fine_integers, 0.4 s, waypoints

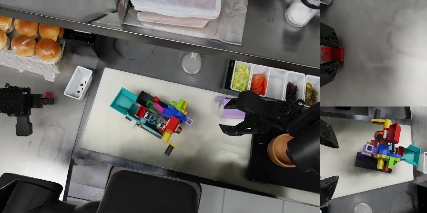R 365 -170 282, 5 52 -85, 100 -8 1, 55. L 323 537 16, 25 5 -97, -23 97 -1, 25. Camera 153 -9 1110, 23 6 -97, 23 -97 0
36503,-16996,28179,-19954,-18505,-5737,5542,32341,53728,1621,-3315,28688,344,2512

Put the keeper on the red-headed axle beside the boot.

36468,-17005,28152,-19961,-18510,-5732,5636,32053,53485,2951,-3395,28576,361,1210
